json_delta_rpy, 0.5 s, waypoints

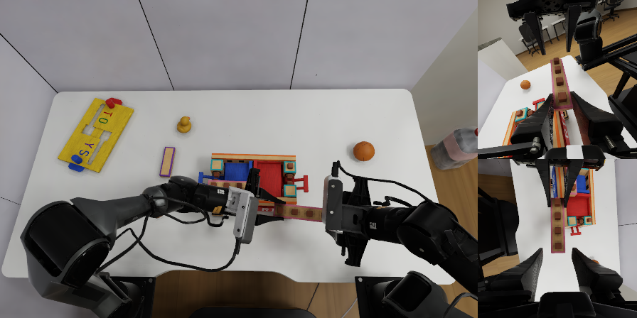R 155 -166 212, 29 34 -90, 96 -16 24, 55. L 182 -56 169, -8 -93 -37, -96 17 -23, 31. Camera 12 8 854, 40 3 -92, 0 -100 -4

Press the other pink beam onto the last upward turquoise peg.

{"right": {"position": {"x": 9.4, "y": 6.4, "z": -20.4}, "rotation": {"roll": 0.4, "pitch": 0.1, "yaw": 1.4}, "grip": 0.53}, "left": {"position": {"x": 0.8, "y": 0.1, "z": 1.8}, "rotation": {"roll": -0.3, "pitch": -0.4, "yaw": 0.0}, "grip": 0.00}}
